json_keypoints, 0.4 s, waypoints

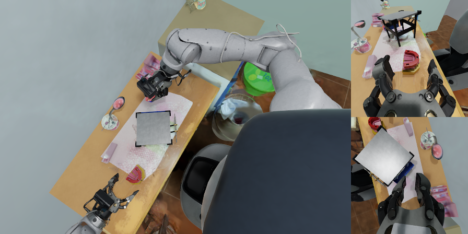R 428 -196 258, 25 66 -71, 94 -35 0, 24. L 367 147 181, -20 -95 -24, -98 21 0, 91. Camera 228 -7 972, 10 -22 -97, -90 -43 0
{"right": {"points": [398.9, -275.8, 343.1, 407.6, -188.8, 258.0, 449.0, -204.1, 258.0]}, "left": {"points": [390.5, 261.5, 209.6, 312.2, 158.9, 180.7, 421.0, 136.0, 181.1]}}

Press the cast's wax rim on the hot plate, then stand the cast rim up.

{"right": {"points": [399.3, -275.2, 342.9, 408.2, -188.3, 257.8, 449.2, -203.4, 257.8]}, "left": {"points": [391.9, 270.3, 231.2, 311.9, 168.6, 202.6, 421.7, 144.2, 203.2]}}
